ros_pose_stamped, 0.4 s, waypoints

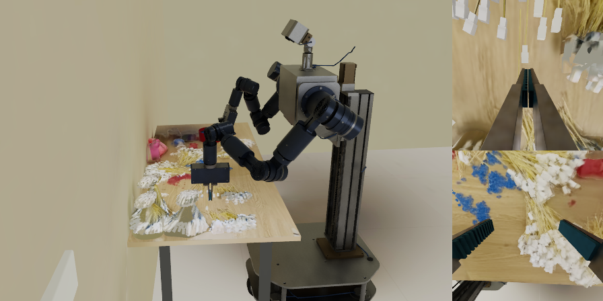R 315 -430 128, 31 1 -95, 0 -100 -1, 92. L 420 99 27, 0 -15 -99, -100 1 0, 2. Camera 522 1777 855, -10 -93 -34, -99 10 0
right_pose: {position: {x: 0.3148, y: -0.4304, z: 0.1279}, orientation: {x: -0.988, y: -0.002, z: -0.157, w: 0.004}}
right_gripper: {position: 0.0916}
left_pose: {position: {x: 0.4198, y: 0.0987, z: 0.0269}, orientation: {x: 0.700, y: -0.710, z: 0.053, w: 0.055}}
left_gripper: {position: 0.0016}

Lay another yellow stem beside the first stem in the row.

left_pose: {position: {x: 0.4203, y: 0.0998, z: 0.0164}, orientation: {x: 0.700, y: -0.710, z: 0.053, w: 0.055}}
left_gripper: {position: 0.0015}
